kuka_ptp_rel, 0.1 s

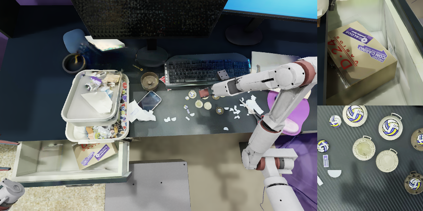R joints 147 -83 -96 -93 18 131 -2, 546 -279 158, 28 6 -96, 26 -97 1, 78. L joints -106 -73 50 -96 -93 145 72, 327 449 118, -16 -91 -39, -98 17 0, 78. Camera 347 -52 704, 25 -4 -97, -4 -100 3

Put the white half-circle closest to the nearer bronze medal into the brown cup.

R: PTP_REL {A1 -0.39, A2 0.22, A3 0.49, A4 0.30, A5 -0.02, A6 -0.16, A7 -2.75}
L: GRIP(77.5)
